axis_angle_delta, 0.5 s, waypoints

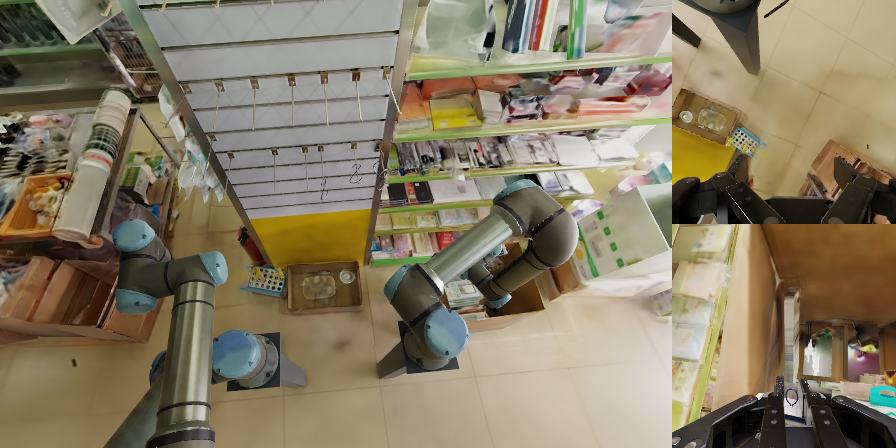R 377 -678 835, 17 -26 -95, -98 -11 -14, 17. L 222 479 1320, -1 15 -99, -40 91 14, 87. Camera -123 9 2245, 47 -3 -88, -9 -100 -2

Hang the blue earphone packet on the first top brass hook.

right position: -0.6 -0.5 15.1; rotation: 0.00 -0.03 1.00 2.0; gripper: 0.0
left position: 0.0 0.0 0.0
